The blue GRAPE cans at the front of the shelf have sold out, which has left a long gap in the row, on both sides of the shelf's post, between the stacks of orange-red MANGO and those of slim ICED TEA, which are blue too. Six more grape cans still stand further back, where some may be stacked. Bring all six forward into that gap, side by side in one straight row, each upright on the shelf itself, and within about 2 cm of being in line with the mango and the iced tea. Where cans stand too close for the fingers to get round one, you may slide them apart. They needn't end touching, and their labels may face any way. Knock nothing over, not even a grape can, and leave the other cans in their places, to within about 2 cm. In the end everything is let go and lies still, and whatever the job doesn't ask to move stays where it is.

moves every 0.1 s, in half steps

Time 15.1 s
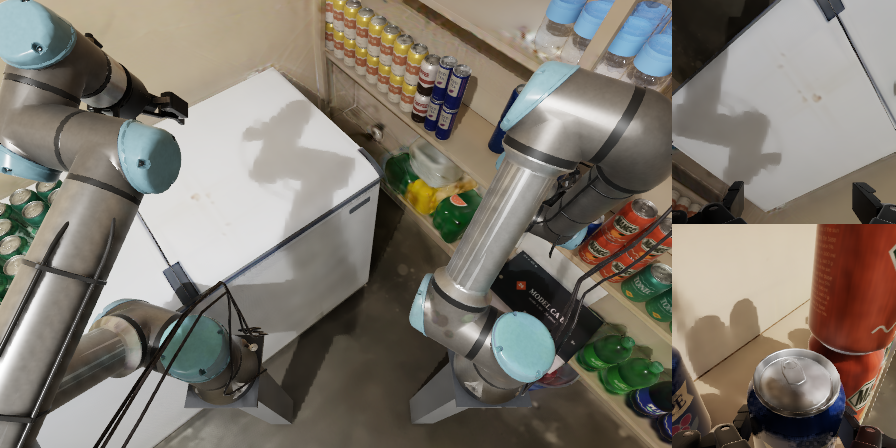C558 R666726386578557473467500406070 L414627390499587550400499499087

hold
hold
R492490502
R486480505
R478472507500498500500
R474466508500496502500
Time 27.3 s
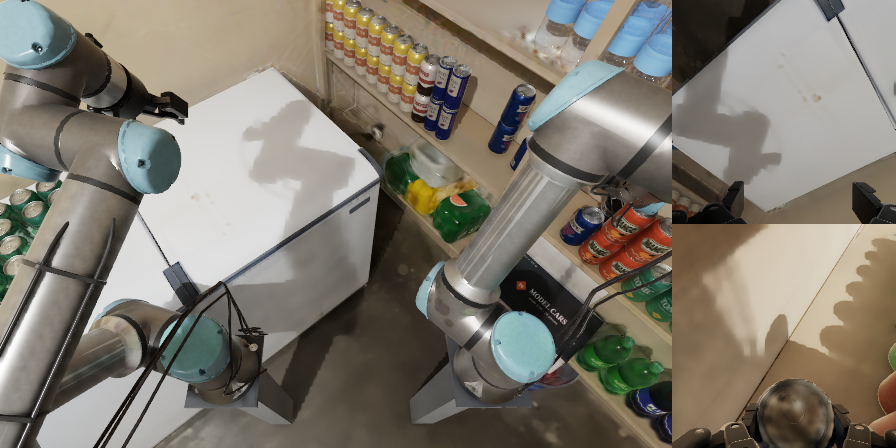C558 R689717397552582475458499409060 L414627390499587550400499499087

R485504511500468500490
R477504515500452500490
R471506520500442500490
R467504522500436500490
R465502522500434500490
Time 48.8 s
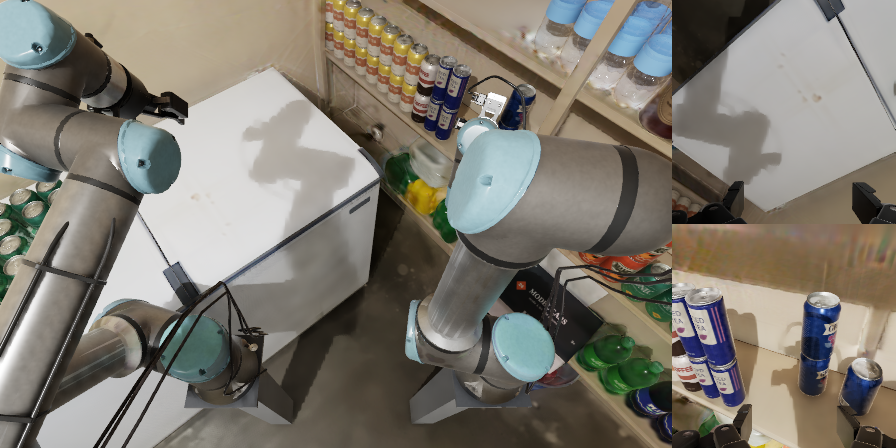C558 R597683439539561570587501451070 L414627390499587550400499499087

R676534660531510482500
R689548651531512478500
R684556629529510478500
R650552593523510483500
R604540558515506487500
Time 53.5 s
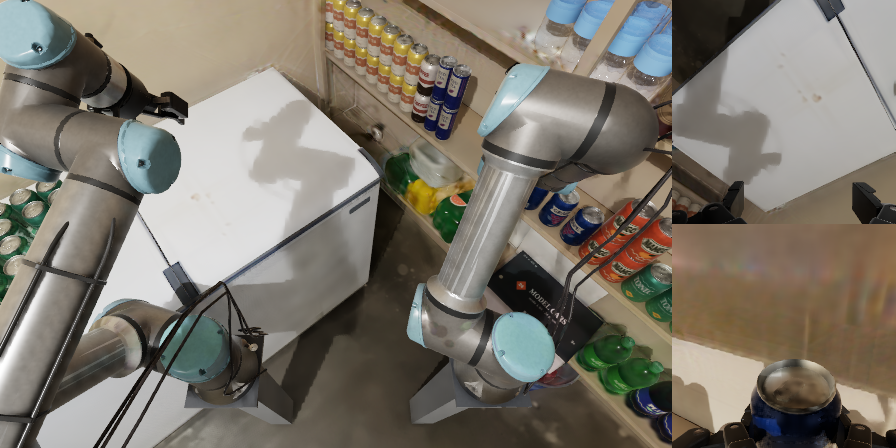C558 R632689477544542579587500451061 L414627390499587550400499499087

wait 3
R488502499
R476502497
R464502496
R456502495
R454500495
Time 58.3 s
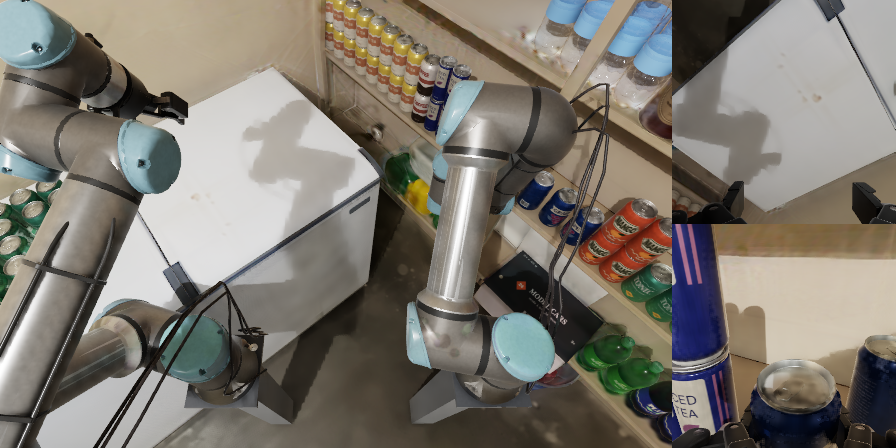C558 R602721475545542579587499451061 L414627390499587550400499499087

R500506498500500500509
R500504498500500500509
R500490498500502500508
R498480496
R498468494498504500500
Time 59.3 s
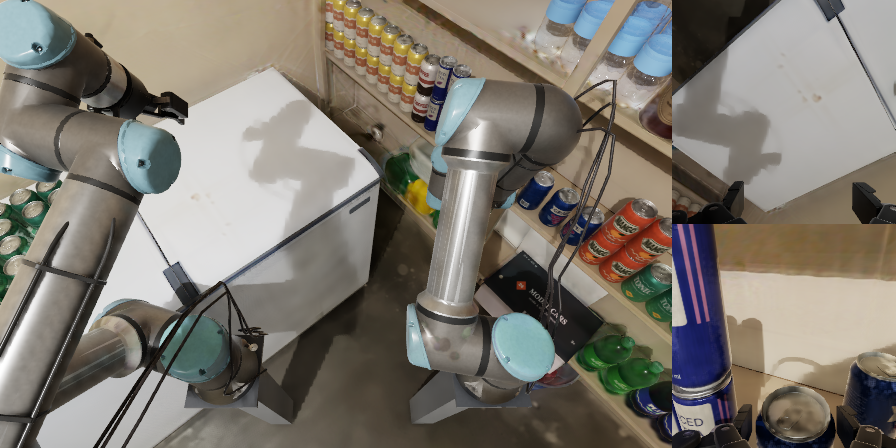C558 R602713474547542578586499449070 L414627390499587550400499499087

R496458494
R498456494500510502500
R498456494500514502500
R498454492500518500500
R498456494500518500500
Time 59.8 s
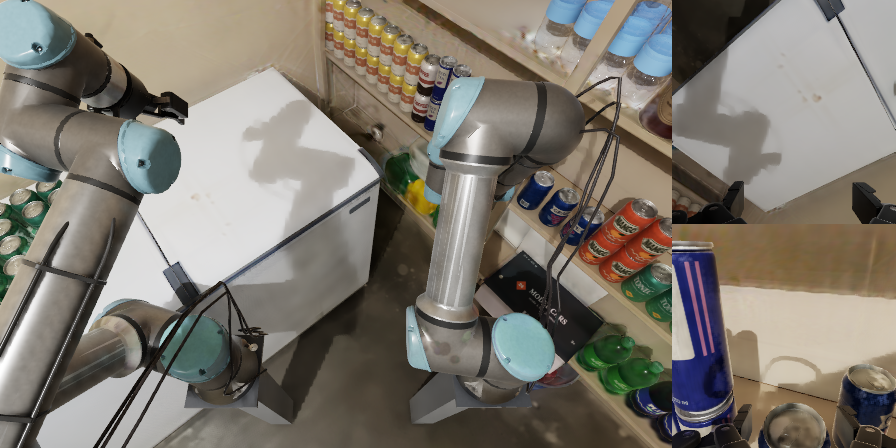C558 R601707473551542575583500444070 L414627390499587550400499499087

R500466496500514500500
R500476498500510500500
R500486498
R500490500
R500494500
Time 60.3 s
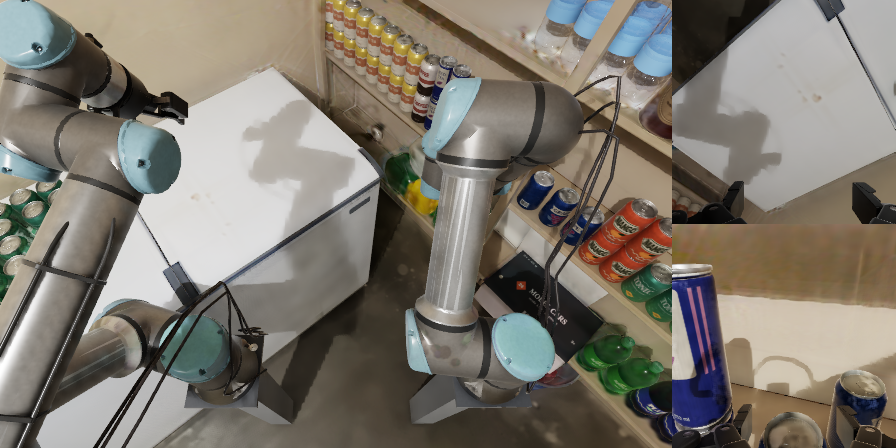C558 R601704473555542572580499439070 L414627390499587550400499499087

R500496500
hold
hold
R553504485496512504500
R669516444487538515500
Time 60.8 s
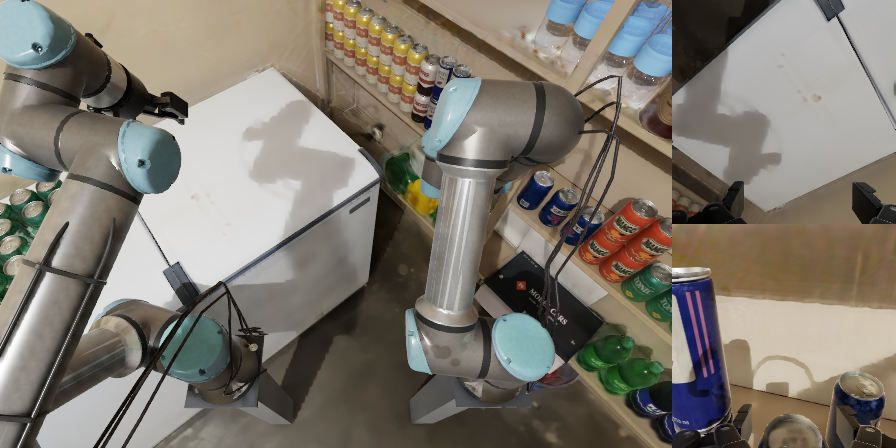C558 R601704473555542572579500439070 L414627390499587550400499499087

R774526389477566525500
R748526395479560523500
R687520413483546517500
R657518414487540515500
R603514440490526509500
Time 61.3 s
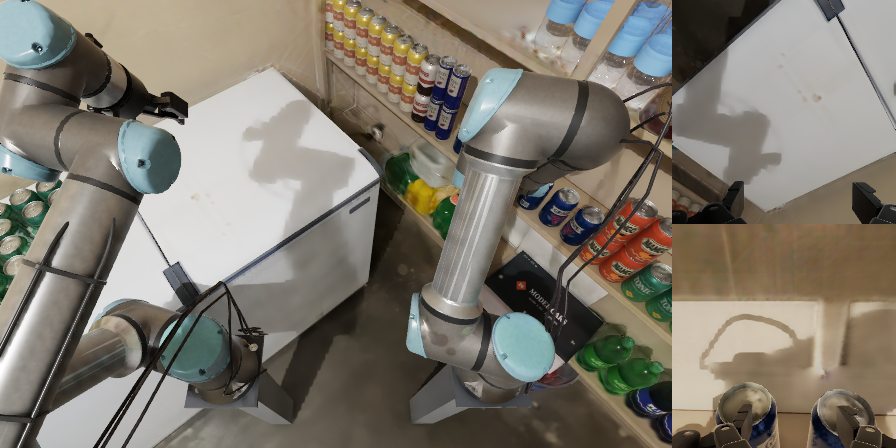C558 R635706459567555550560500420070 L414627390499587550400499499087

R570510458494518506500
R540508474496510504500
R519504485498506502500
R510504491
R504504496
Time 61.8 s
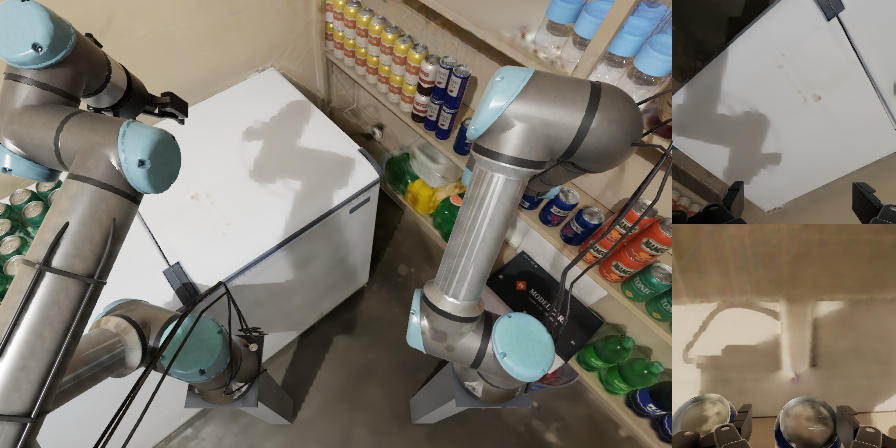C558 R641707455569557545554500416070 L414627390499587550400499499087

R502502498
hold
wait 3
R506510498500504500507
R512520493500508500507
R513526491500510500507
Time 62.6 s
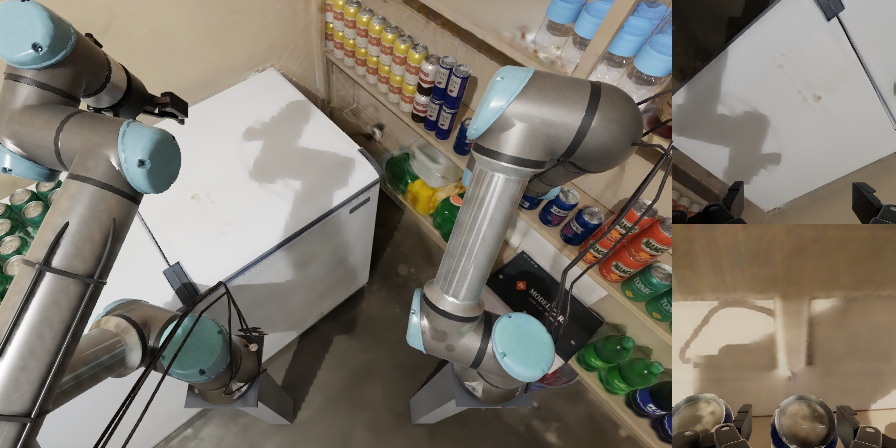C558 R642708454570557543553500415073 L414627390499587550400499499087

R516528493500508500507
R514530495500508500500
R514530497
R514528499
R512526501
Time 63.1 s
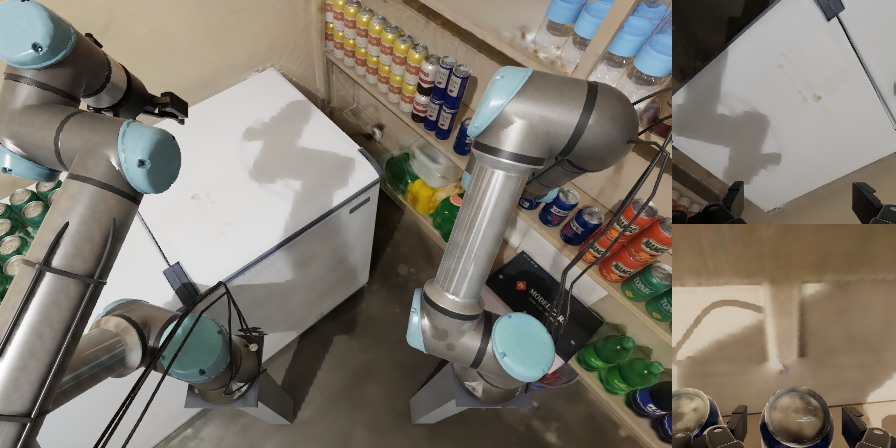C558 R644713454571557540550499413077 L414627390499587550400499499087

R510524501500504500500
R510522501
R508520502
R508518502
R506516502
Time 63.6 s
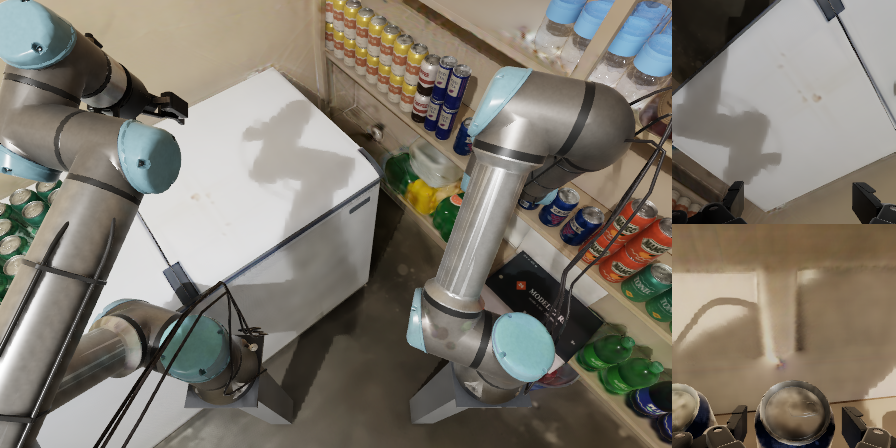C558 R645716454572557539549499413077 L414627390499587550400499499087

R506512502
R504508502500500500460
R504506504500500500460
R502502504500500500460
hold
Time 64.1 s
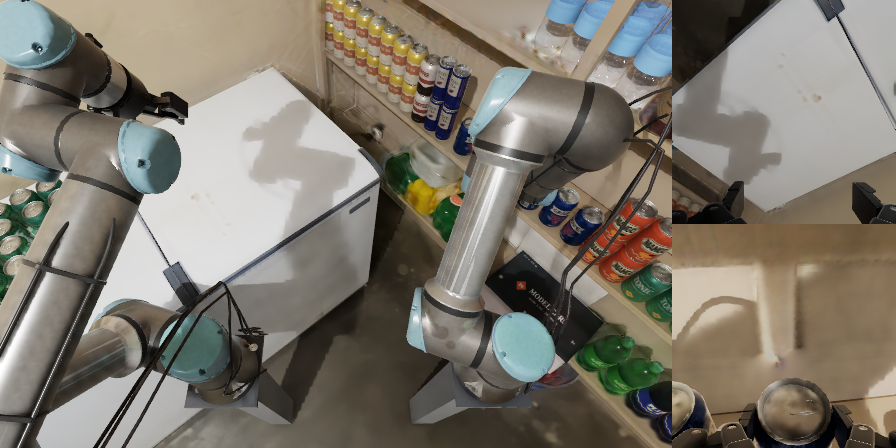C558 R646717454572557539548499412062 L414627390499587550400499499087

R500498502500500500460
R500498502500500500460
R500486502500500500460
R500474500500500500460
R500472500
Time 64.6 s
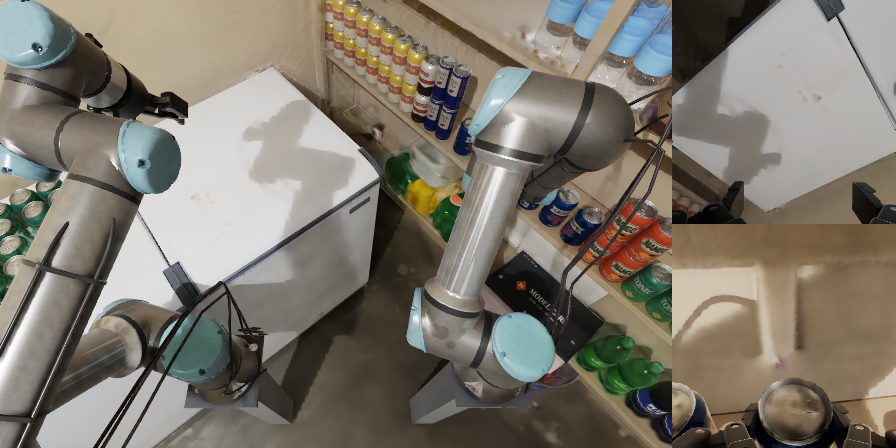C558 R646717454572558539548499412060 L414627390499587550400499499087

R500474502
R500482500
R500488500
R500492500
R500494500
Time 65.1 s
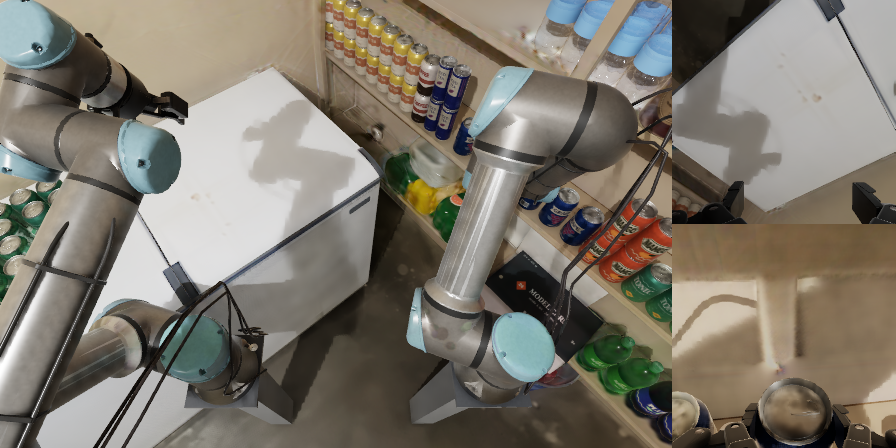C558 R646714454572558539548499412060 L414627390499587550400499499087

R500496500
hold
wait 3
R488500501502502500490
R476498499502504500490
R464498500
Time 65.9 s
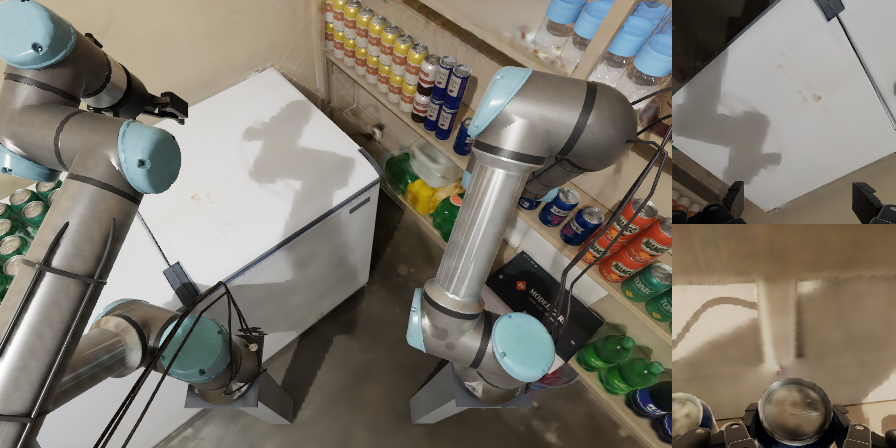C558 R645714454572557539548500412060 L414627390499587550400499499087

R458498501500506500490
R454498499500508500490
R454496497500512500490
R452496495500516500490
R451494493500520500490
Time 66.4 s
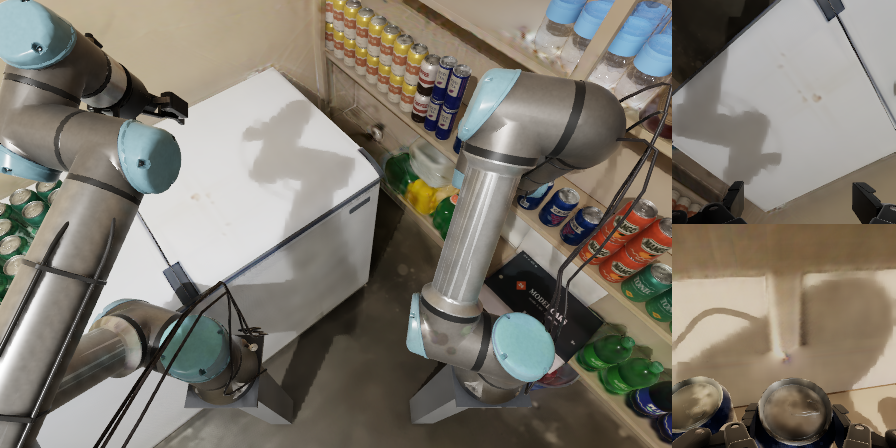C558 R638713453574557535543500410060 L414627390499587550400499499087

R459496492500518500490
R461496488500524500490
R463496482500530500490
R467496482500530498490
R469494480500536498490
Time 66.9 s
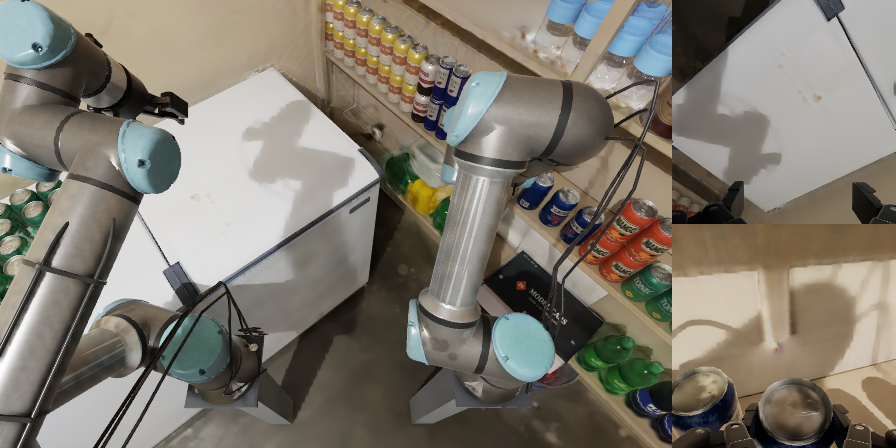C558 R633713451577558526532500405060 L414627390499587550400499499087

R471494476500540498490
R470494474500550498490
R472496472500558500490
R474496469500562500490
R476496469500566498490
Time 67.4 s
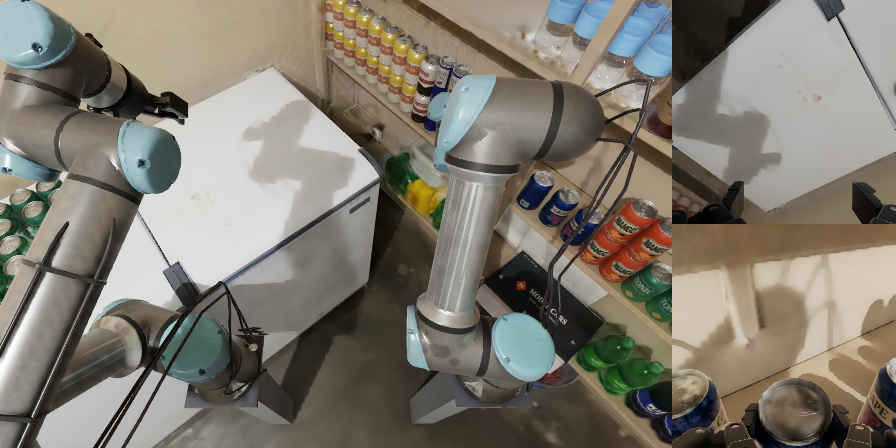C558 R628713447581558503504499400060 L414627390499587550400499499087

R482496467500566498490
R488496465500568498490
R496496460500564498490
R499498458500560498490
R505504458498552498490
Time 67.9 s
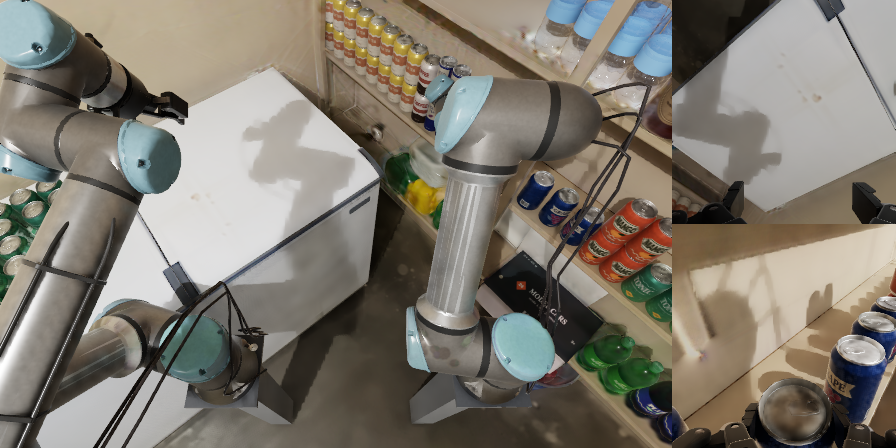C558 R627713442578558476471500404060 L414627390499587550400499499087

R510510459498546498490
R508516469498532498490
R507522478500522500490
R503522486500514500490
R502522492500508500490
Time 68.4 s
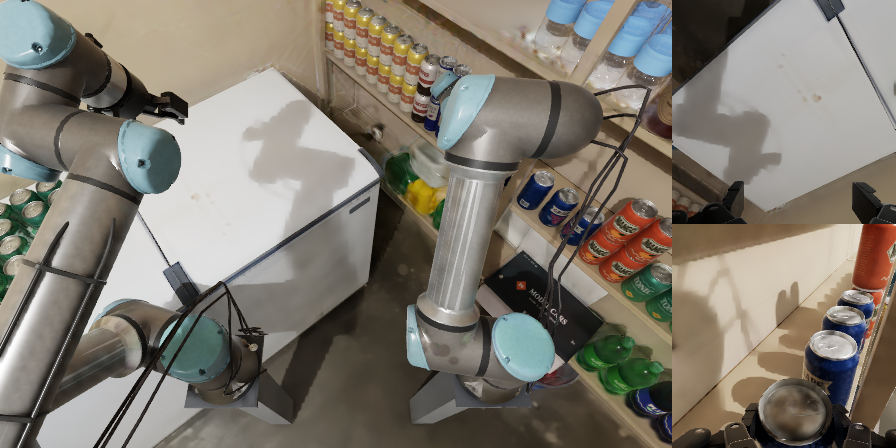C558 R628715437573557463455500410060 L414627390499587550400499499087

R502518496
R502514498
R502510500498500500514
R500508500498500500510
R500506502500500500510
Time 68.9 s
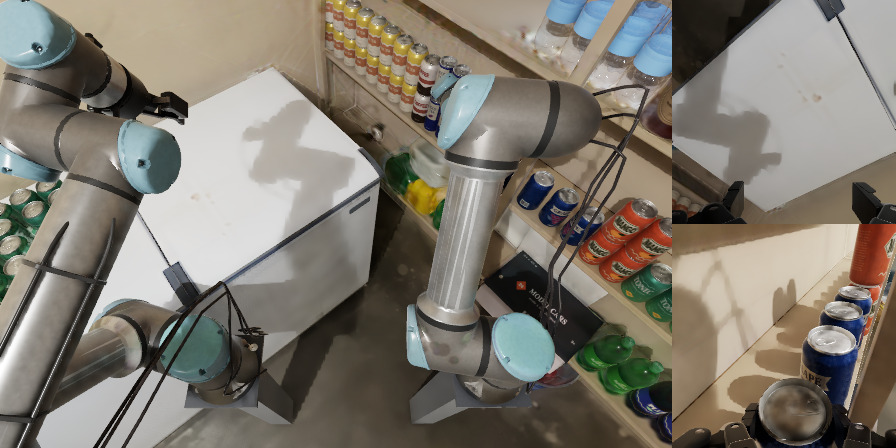C558 R628717437573557462454500411061 L414627390499587550400499499087

R500502502500500500510
R492494506500498500509
R485486509
R479478513
R473470516500496500500
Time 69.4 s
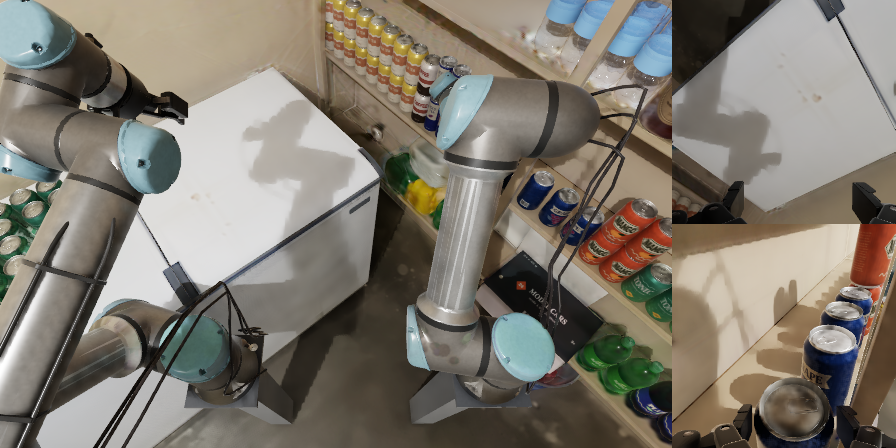C558 R627716438573557463455499411070 L414627390499587550400499499087

R471466518
R469464520500496500500
R471466522500492500500
R471466524500488500500
R473466526500484500500
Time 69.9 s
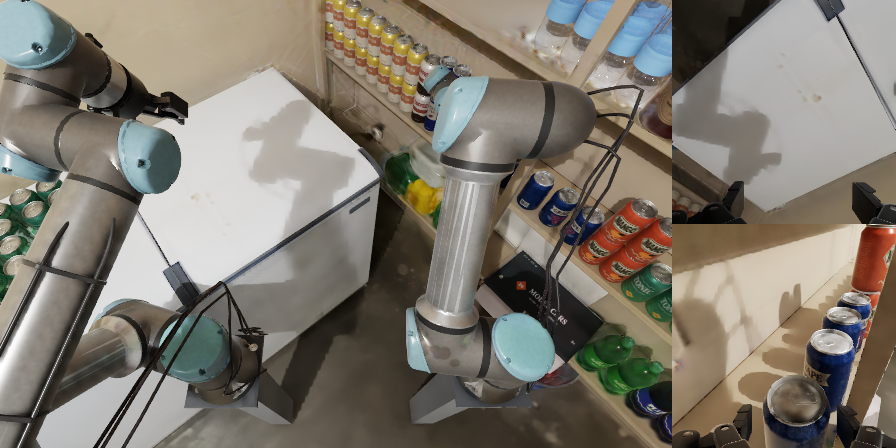C558 R622711441574557465458499409070 L414627390499587550400499499087

R474464528500482500500
R479470523500484500500
R483476519500486500500
R487482515500488500500
R493486510500492500500
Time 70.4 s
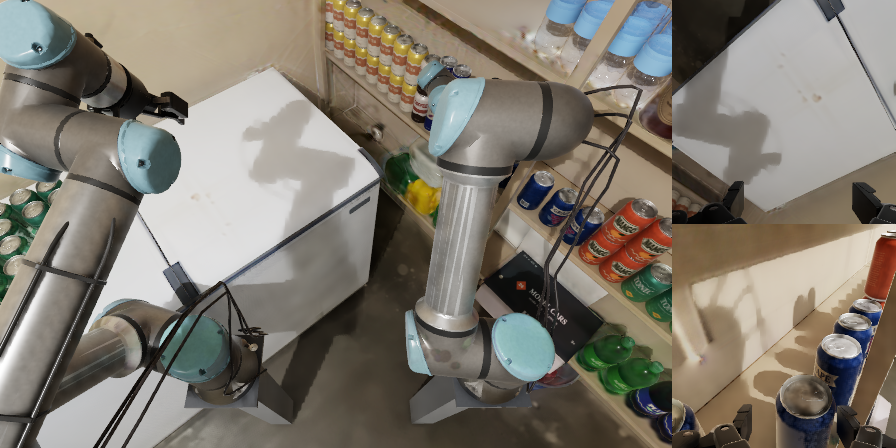C558 R620707444577557470465499406070 L414627390499587550400499499087

R494490506500494500500
R496494504
R498496502
hold
hold
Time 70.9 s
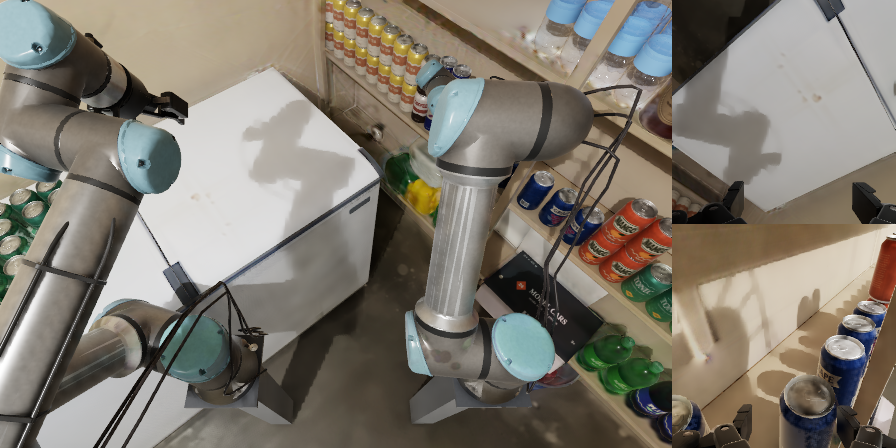C558 R619707445577557472467499406070 L414627390499587550400499499087

hold
R500500502500498500500
R503504514500494504500
R506510532500486506500
R511514551501478510500
R516518567501470514500
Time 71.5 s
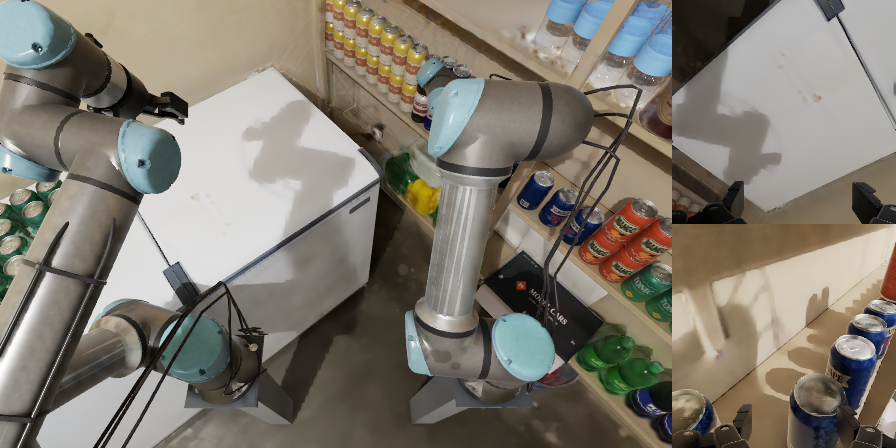C558 R620707449578559477472499404070 L414627390499587550400499499087

R521520581501464514500
R523516591503458514500
R526512595503454510500
R525506591502454508500
R523500583502456504500
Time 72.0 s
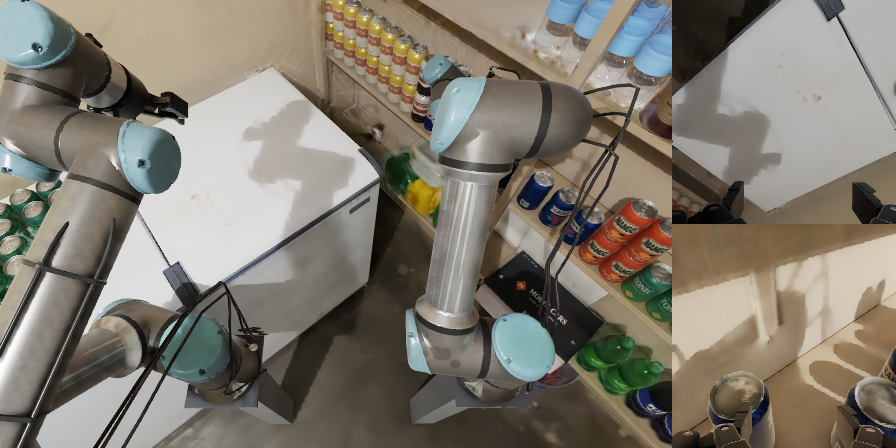C558 R623708462577564494494499400070 L414627390499587550400499499087

R520498569500462502500
R517498551500472500500
R512500533500482500500
R507502520500490500500
R505504510
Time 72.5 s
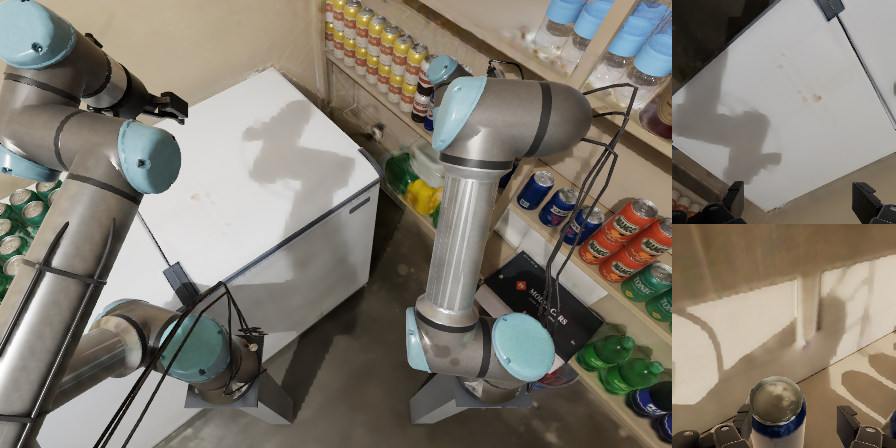C558 R625707470577564506508500400070 L414627390499587550400499499087

R502504504
R502504502
R502504500
hold
hold
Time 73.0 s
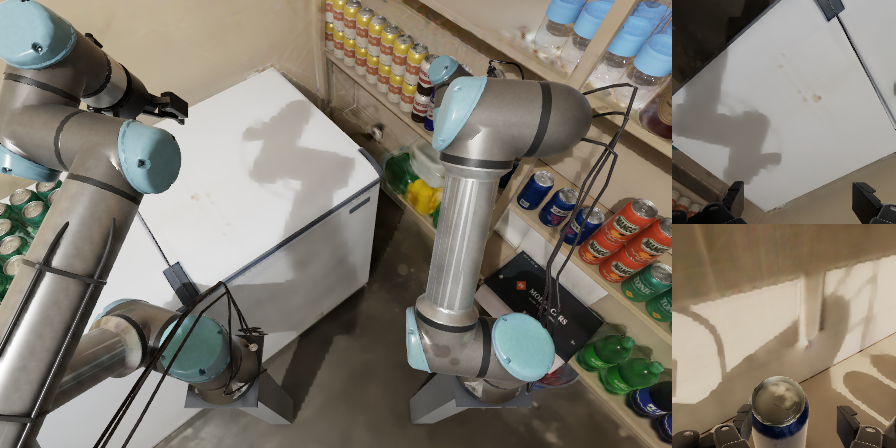C558 R625708470576564506508499400070 L414627390499587550400499499087

hold
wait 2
R504508506500496500507
R511516513500492500507
R517524519500490500507
R517524519500490498507
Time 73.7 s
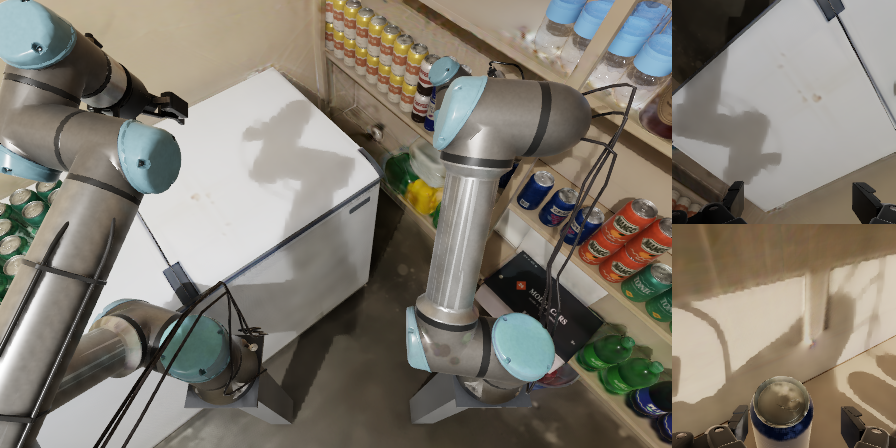C558 R626709471576564508511499401077 L414627390499587550400499499087

R519526517500492498500
R519526513500494500500
R519526511
R519524509
R519522509
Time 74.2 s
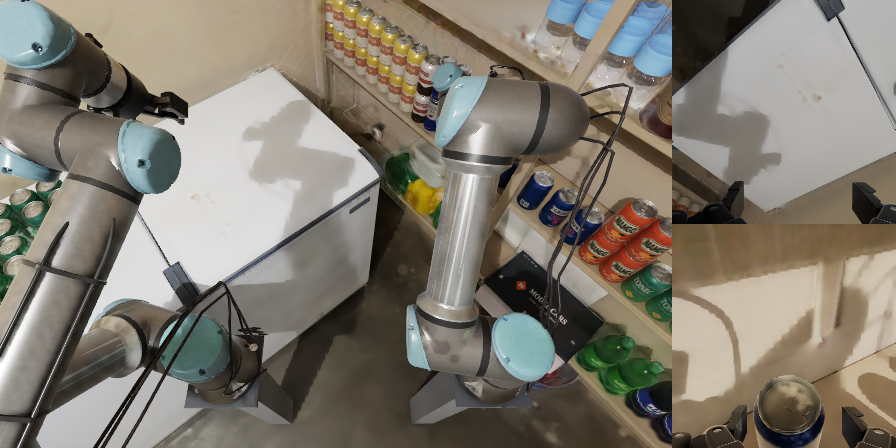C558 R629714473576564510514499401078 L414627390499587550400499499087

R517520509500498500500
R516518507
R514516507
R512514507500496500500
R512512505
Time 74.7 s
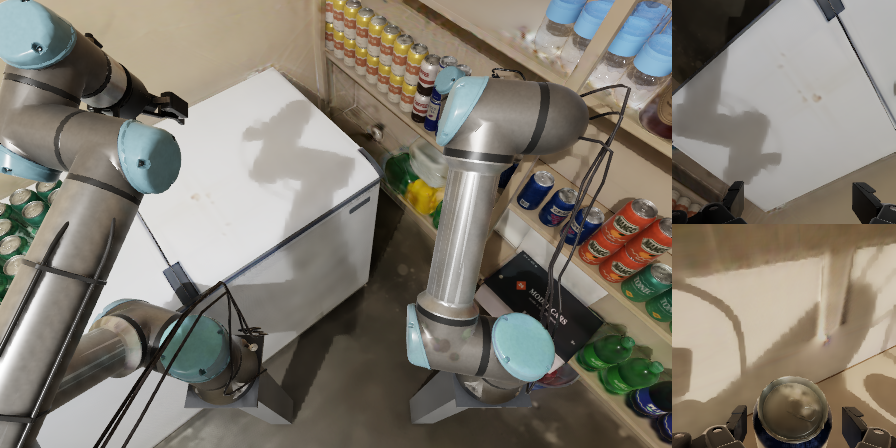C558 R631716474576564510514499401078 L414627390499587550400499499087

R510510505
R508508504500498500460
R506506502500500500460
R502504502500500500460
hold
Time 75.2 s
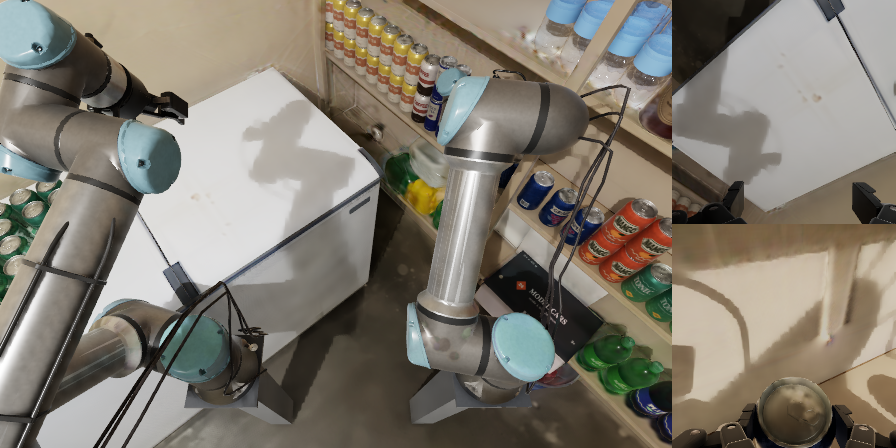C558 R633718474576564511515499401062 L414627390499587550400499499087

R500498502500500498460
R500496502500500498460
R500484500500500498460
R500472500500500500460
R500470500
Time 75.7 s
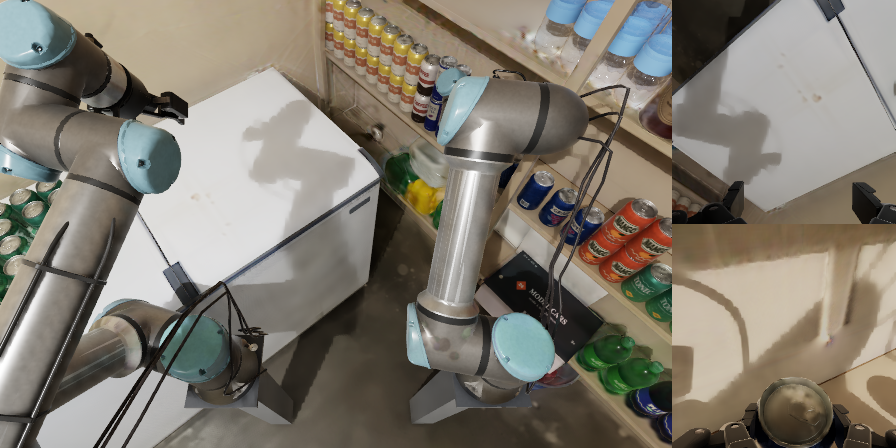C558 R633717474576564511515499401060 L414627390499587550400499499087

R500470502
R500478502
R500486502
R500490502
R500492502
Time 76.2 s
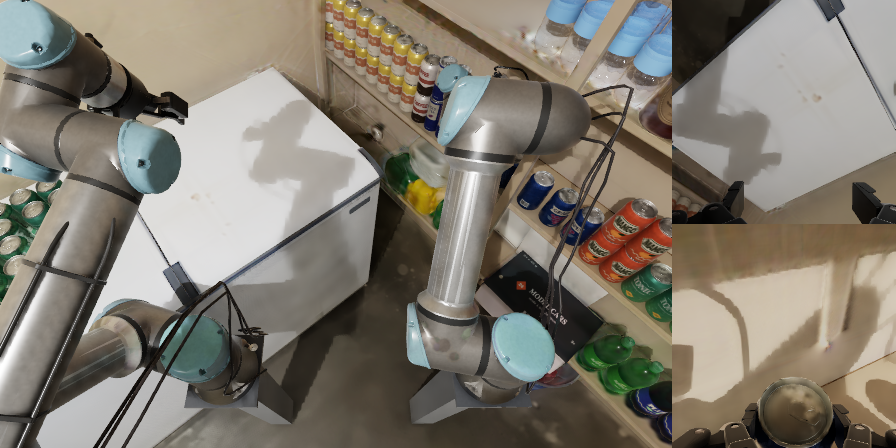C558 R633715474576564511515499401060 L414627390499587550400499499087

R500492502
R500494500
hold
hold
hold
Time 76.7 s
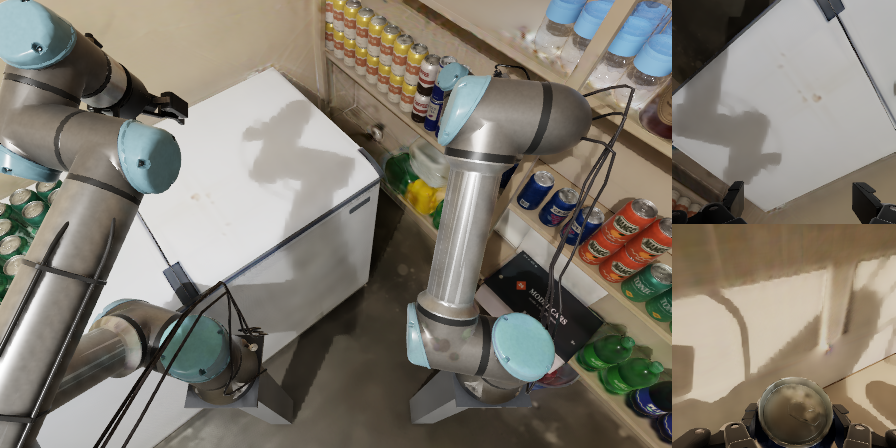C558 R633714475576564511515499401060 L414627390499587550400499499087

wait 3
R492500492
R485498483
R476494475
R470490470
R468490468502502498490
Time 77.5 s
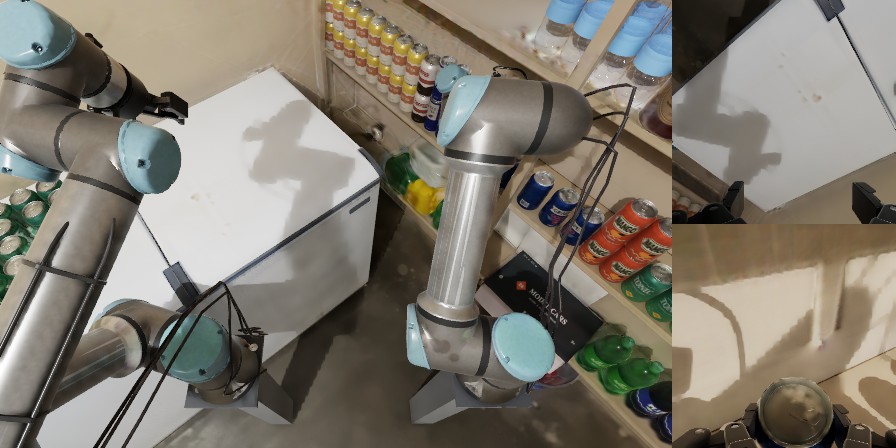C558 R630713472576564511515499401060 L414627390499587550400499499087

R466488466
R466488466
R468490468
R468490468500496500490
R468490466500492500490
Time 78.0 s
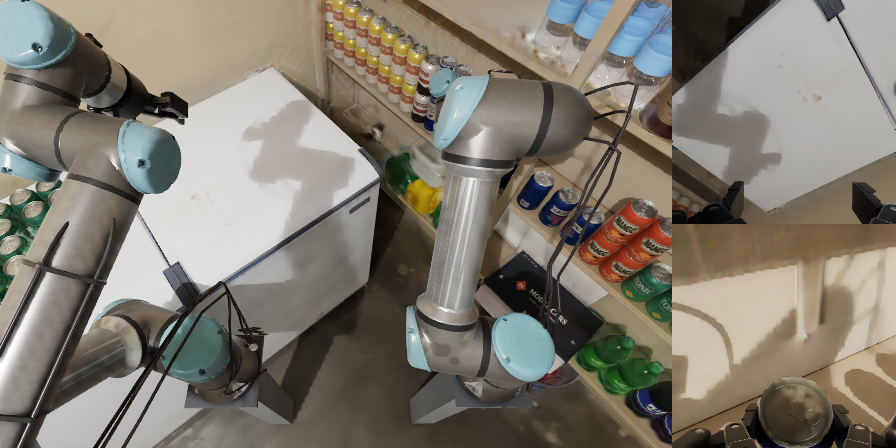C558 R626712467576564511515500401060 L414627390499587550400499499087

R468490466500486500490
R472492472500486500490
R474492471500476500490
R474494469500468500490
R478494471500466500490
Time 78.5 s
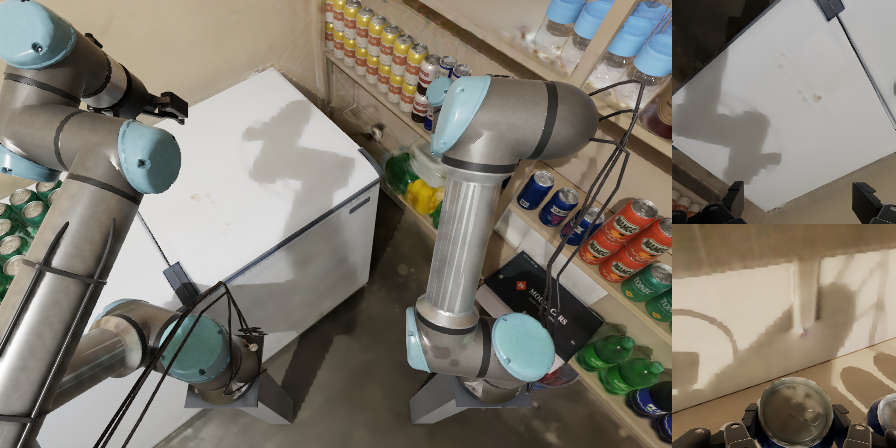C558 R621711462575564519524500403060 L414627390499587550400499499087

R476496471500458500490
R478498471500454500490
R474504475500450500490
R473508478500450500490
R473516484500454500490
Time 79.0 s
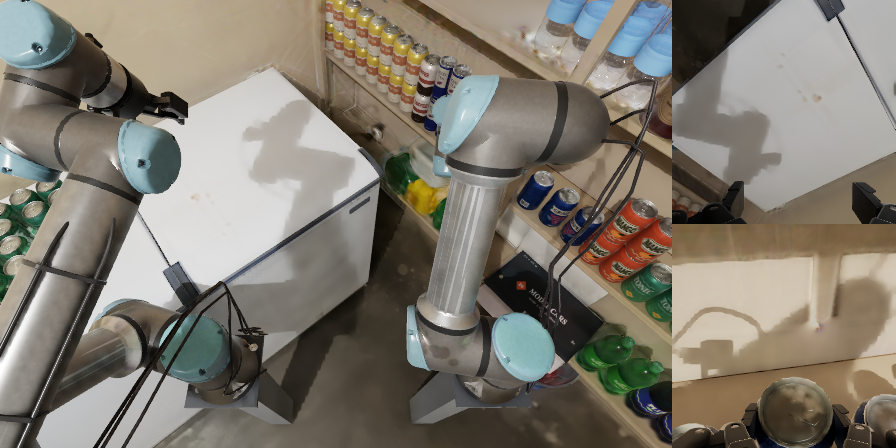C558 R618711458568564535547500412060 L414627390499587550400499499087

R475522487500460500490
R479526491500470498490
R486528495500480498490
R492528496500488500490
R496526498500494500490
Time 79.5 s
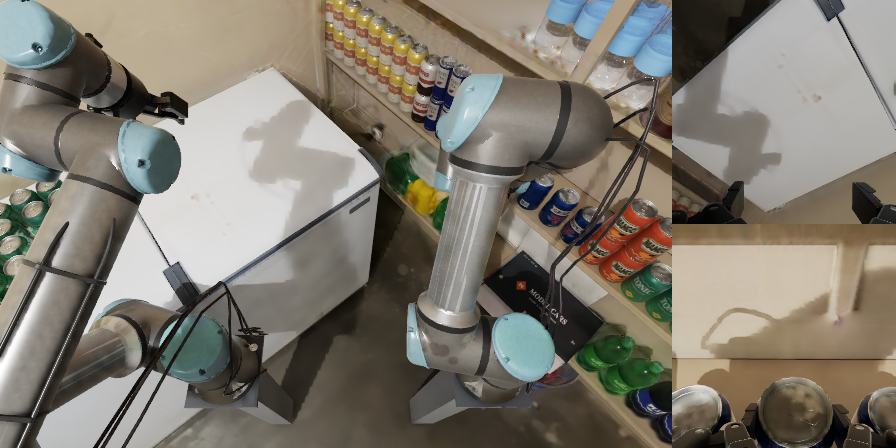C558 R615715457562564545559500419060 L414627390499587550400499499087

R498520498
R498516500
R498512500500500500514
R500508500500500500510
R500506500500500500510
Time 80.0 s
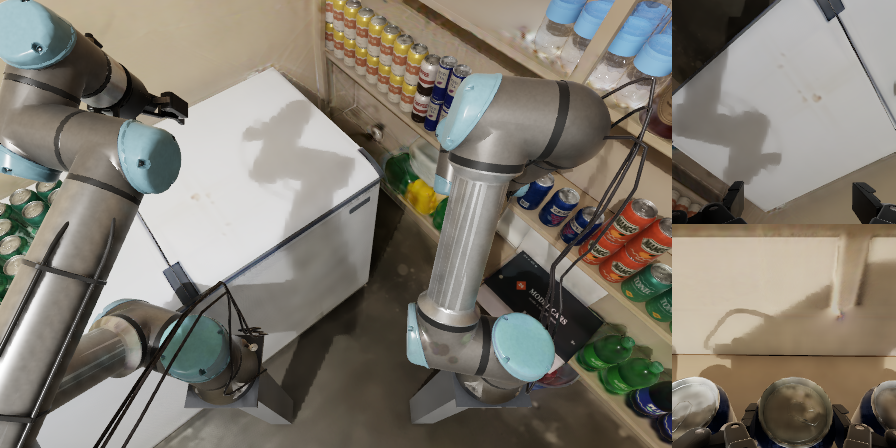C558 R615717457562564546560500420061 L414627390499587550400499499087

R500502500500500500510
R492494494498500500509
R483488489
R477480483
R473472480
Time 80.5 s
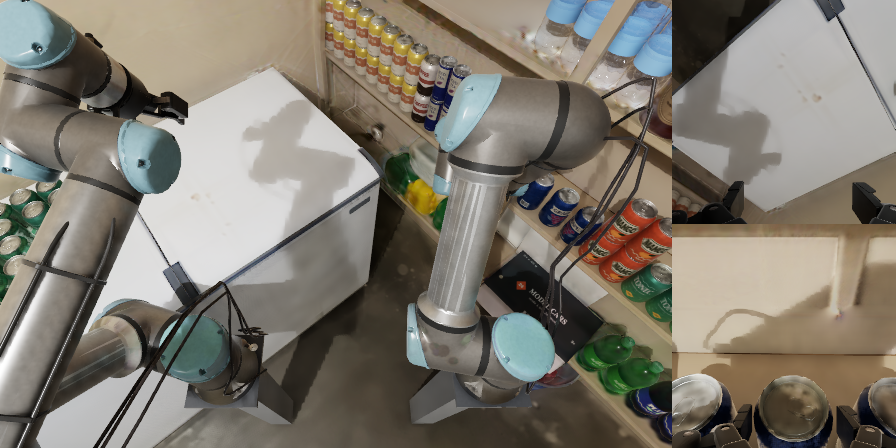C558 R614716456562564546560499420070 L414627390499587550400499499087

R471470478
R469468478
R469468478
R469468478
R475472481
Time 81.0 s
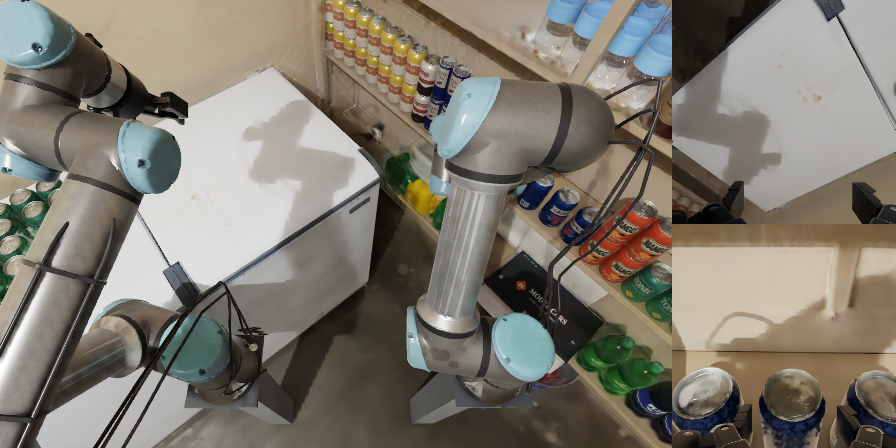C558 R609711452562564545560499420070 L414627390499587550400499499087

R481480485
R485484489
R492490492
R494494496
R496496498
